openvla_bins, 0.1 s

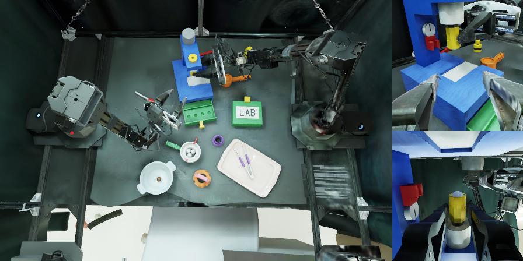R -6 -224 938, -98 20 8, 17 94 -29, 24. L -66 -130 936, 58 -80 18, 82 55 -16, 50. Camera 983, 1 -27 -96

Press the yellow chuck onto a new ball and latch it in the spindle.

128 128 127 128 129 128 51 128 128 128 128 128 128 199
